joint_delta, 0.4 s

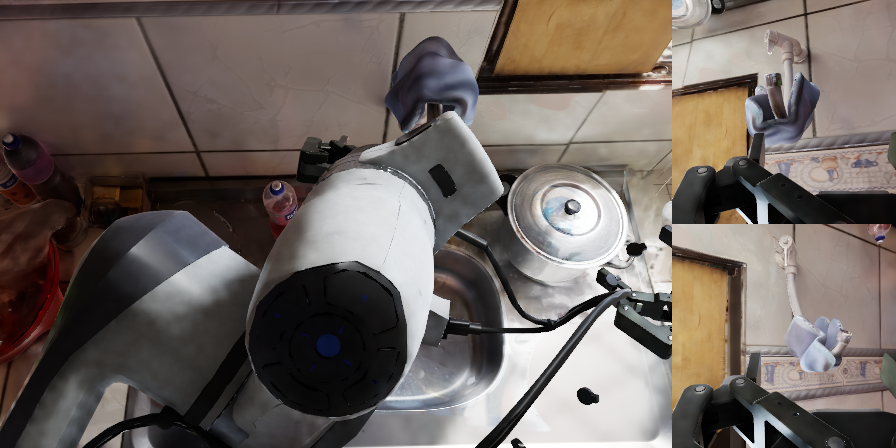R joints 19 -78 -30 -163 5 146 -39, 375 -320 523, 79 45 -42, -50 87 0, 88. L joints -6 -26 -30 -111 3 130 -24, 453 -54 610, 66 -19 -73, 28 96 -1, 88. Camera 189 7 1096, 37 -1 -93, -3 -100 0

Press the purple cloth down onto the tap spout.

R500500500500500500500501 L501505499507501497500501
